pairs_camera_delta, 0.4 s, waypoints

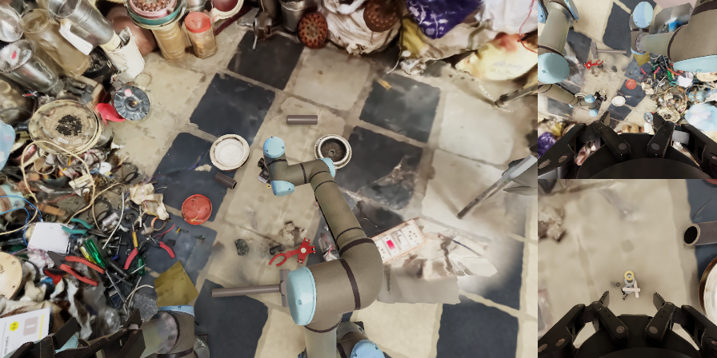R 19 -12 1164, 0 31 95, -83 -53 17, 88. L -240 208 381, -6 -18 98, -99 9 -4, 87. Camera 1151, 0 -31 -95

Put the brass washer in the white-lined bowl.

R: position x=-22 y=+45 z=+14 rotation rx=-0.4 ry=-0.9 rz=-3.1 grip=-56
